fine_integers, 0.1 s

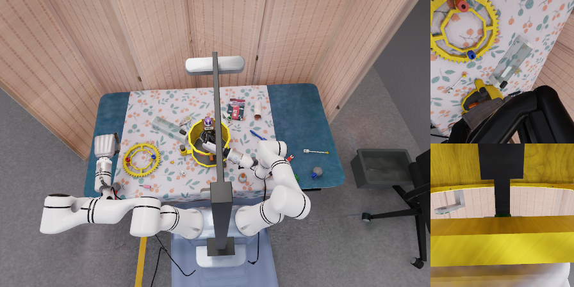R 446 21 219, 100 8 -6, -8 100 2, 28, tips -8 97 120, -22 121 148, -26 82 95, -39 82 75, -57 86 66. L 382 439 260, 50 -44 -75, 86 11 51, 0, tips 11 98 103, 37 112 135, 39 81 90, 54 82 79, 65 87 60. Camera -183 14 1245, 48 -2 -88, -6 -100 -2
44575,2092,21947,-491,16282,793,2802,-784,9740,11968,-2156,12059,14831,-2647,8212,9484,-3937,8233,7530,-5651,8632,6628,38204,43893,25993,17257,16947,673,7,1072,9768,10304,3722,11166,13528,3893,8141,8989,5419,8223,7859,6507,8712,6028

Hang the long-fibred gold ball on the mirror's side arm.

44536,2083,21926,-488,16269,796,3490,-781,9748,11953,-2155,12031,14823,-2647,8212,9483,-3937,8233,7530,-5651,8632,6628,38194,43908,25990,17257,16950,669,0,1073,9768,10308,3717,11125,13509,3892,8141,8987,5416,8222,7853,6506,8712,6027
